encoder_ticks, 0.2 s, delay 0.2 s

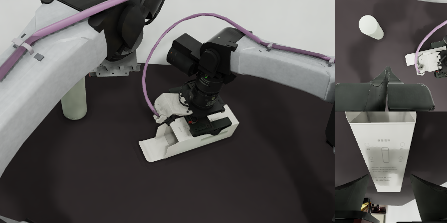R joints 44 124 104 -71 1 -64, 311 -57 73, 0 -2 -100, 95 30 -1, 87. L joints -34 78 89 -67 -25 -32, 279 189 274, 65 7 -76, 10 -99 -1, 0. Camera -119 194 687, 58 -20 -79, -11 -98 17
2548,3458,3230,1244,2054,1325,87,1664,2933,3055,1283,1763,1687,0

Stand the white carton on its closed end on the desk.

2547,3450,3169,1298,2053,1321,87,1664,2933,3055,1283,1763,1687,0
